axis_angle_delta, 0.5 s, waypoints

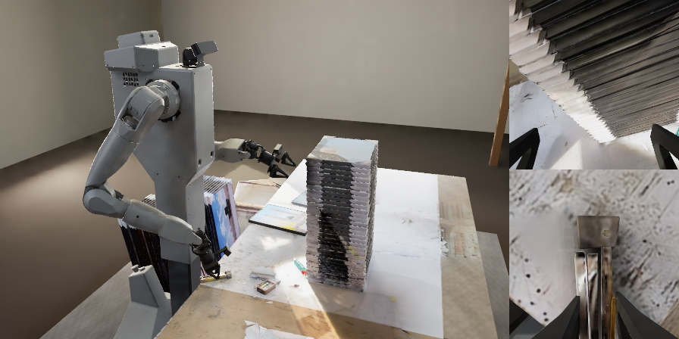R 222 -111 23, 26 25 -93, 63 -77 -3, 28. L 443 258 419, 93 2 -38, -12 -93 -34, 90. Camera 984 -1643 1142, -33 88 -34, 94 35 0

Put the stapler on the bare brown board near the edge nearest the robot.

right position: 0.0 0.2 0.1; rotation: 0.04 -1.00 -0.02 0.5; gripper: 0.0
left gripper: 8.9
